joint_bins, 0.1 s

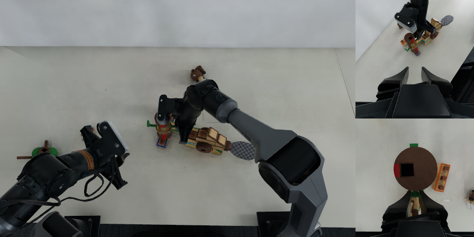R joints 38 115 -87 15 56 -55, 318 3 107, 3 26 -97, 100 -9 1, 15. L joints -36 53 -42 -2 48 23, 193 151 231, 46 -35 -82, -79 -58 -20, 29. Camera 2 2 849, 42 1 -91, 1 -100 0

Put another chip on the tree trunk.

128 127 129 128 129 128 75 133 133 129 130 130 138 102
